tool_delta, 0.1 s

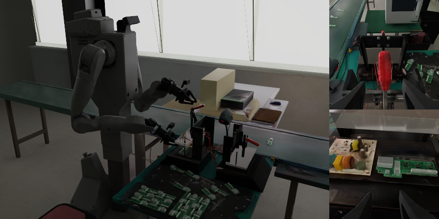R 78 833 1651, 81 45 -38, -43 0 -90, 34. L 169 541 1614, 79 39 -47, -51 1 -86, 46. Camera 931, 0 34 94, 100 0 0

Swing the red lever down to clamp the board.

R502499499501500500499 L501500501500500500499
